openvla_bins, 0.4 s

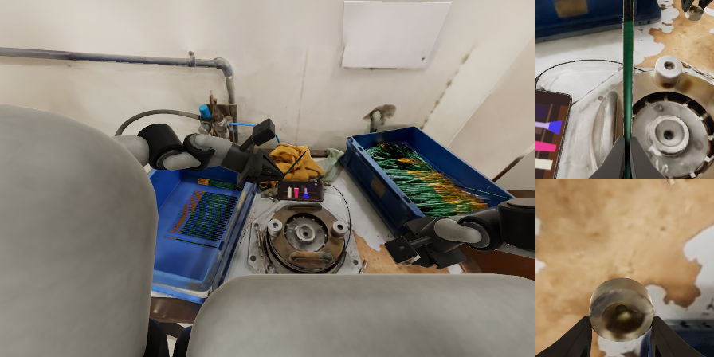R 350 188 492, -2 66 75, -26 -73 63, 32. L 27 -5 475, 87 35 35, -1 72 -69, 3. Base. Camera 561, 0 -70 -72

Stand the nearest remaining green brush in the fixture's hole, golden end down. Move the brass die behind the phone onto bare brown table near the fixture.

138 162 133 122 130 129 59 158 124 134 126 140 115 0 128 128 127
